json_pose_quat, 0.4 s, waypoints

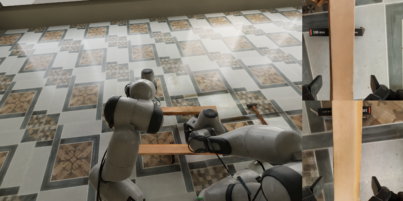R 301 -175 127, -1 1 -100, 100 4 -1, 89. L 616 128 122, 2 -2 -100, 100 5 2, 89. Camera -127 70 1091, 63 4 -77, 4 -100 -2
{"right": {"position": [0.301, -0.175, 0.127], "rotation": [0.006, -0.692, -0.721, 0.001], "gripper": 0.089}, "left": {"position": [0.616, 0.128, 0.122], "rotation": [0.014, 0.690, 0.724, -0.001], "gripper": 0.089}}

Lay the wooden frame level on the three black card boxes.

{"right": {"position": [0.296, -0.177, 0.203], "rotation": [0.001, -0.690, -0.724, -0.003]}, "left": {"position": [0.603, 0.131, 0.201], "rotation": [0.000, 0.688, 0.726, -0.002]}}
